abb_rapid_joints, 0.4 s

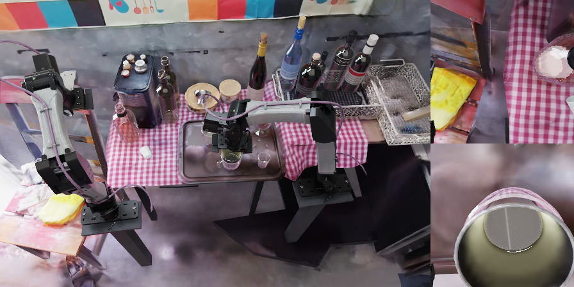R joints 70 108 90 -68 6 78, 142 -61 118, 12 1 -99, -15 -99 -3, 90. L joints 13 75 92 -80 6 11, 276 446 297, 45 0 -89, 1 -100 1, 90. Camera -446 76 1081, 54 -7 -84, -13 -99 0
T_ROB_R: MoveAbsJ [70.1,108.3,89.6,-68.2,5.9,78.3], vmax, fine, tool0;
T_ROB_R: g_MoveTo 89.6;
T_ROB_L: MoveAbsJ [12.8,75.2,91.5,-79.9,5.8,10.6], vmax, fine, tool0;
T_ROB_L: g_MoveTo 89.6;

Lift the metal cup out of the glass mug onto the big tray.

T_ROB_R: MoveAbsJ [70.0,110.0,88.1,-67.2,6.8,78.7], vmax, fine, tool0;
